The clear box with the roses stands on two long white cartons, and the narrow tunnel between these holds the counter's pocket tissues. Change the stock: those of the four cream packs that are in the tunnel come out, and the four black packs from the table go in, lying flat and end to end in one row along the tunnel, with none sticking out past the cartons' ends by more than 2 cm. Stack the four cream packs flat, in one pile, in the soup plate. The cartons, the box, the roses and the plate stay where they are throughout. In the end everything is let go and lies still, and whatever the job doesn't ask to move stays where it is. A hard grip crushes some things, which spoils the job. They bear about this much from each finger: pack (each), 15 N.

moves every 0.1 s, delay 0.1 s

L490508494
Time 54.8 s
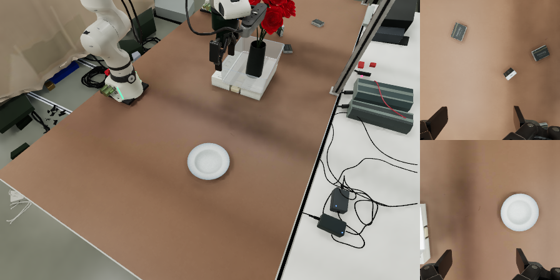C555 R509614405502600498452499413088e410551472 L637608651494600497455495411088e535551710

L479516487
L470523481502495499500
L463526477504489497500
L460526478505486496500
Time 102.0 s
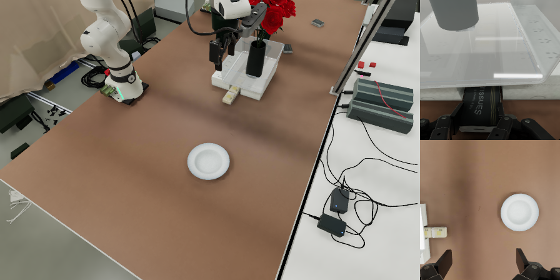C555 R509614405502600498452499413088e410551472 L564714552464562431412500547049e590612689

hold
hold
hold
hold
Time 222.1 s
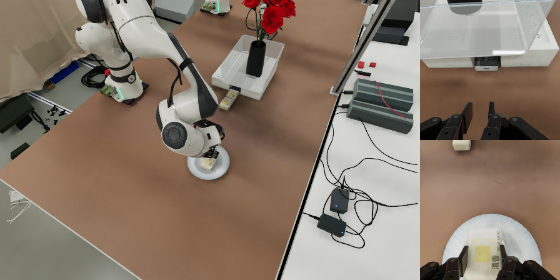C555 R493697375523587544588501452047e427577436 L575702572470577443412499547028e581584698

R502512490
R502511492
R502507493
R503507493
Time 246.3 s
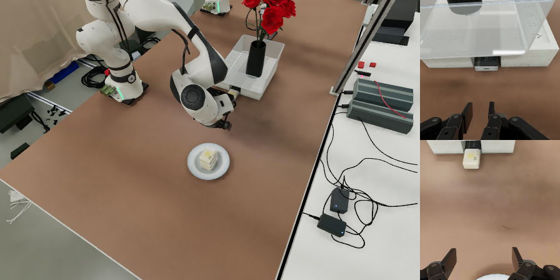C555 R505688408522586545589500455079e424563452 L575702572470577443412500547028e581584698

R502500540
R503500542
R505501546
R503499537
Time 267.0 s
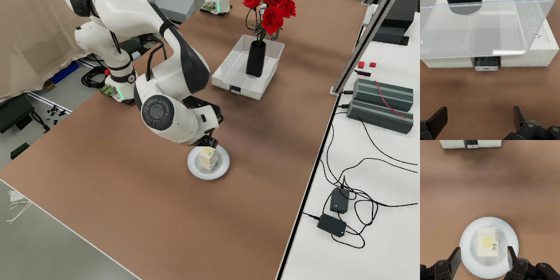C555 R491662366523587544588501453068e420571437 L575702572470577443412499547088e581584698

hold
hold
hold
hold
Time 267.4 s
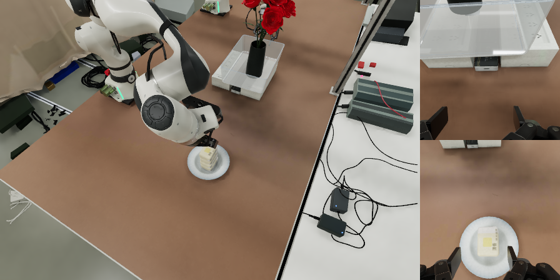C555 R491662366523587544588501453068e420571437 L575702572470577443412499547088e581584698

hold
hold
hold
hold
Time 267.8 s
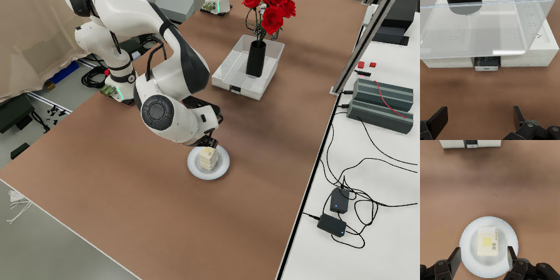C555 R491662366523587544588500453068e420571437 L575702572470577443412499547088e581584698

hold
hold
hold
hold
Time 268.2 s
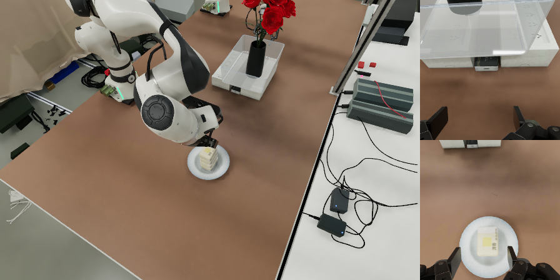C555 R491662366523587544588500453068e420571437 L575702572470577443412499547088e581584698

done
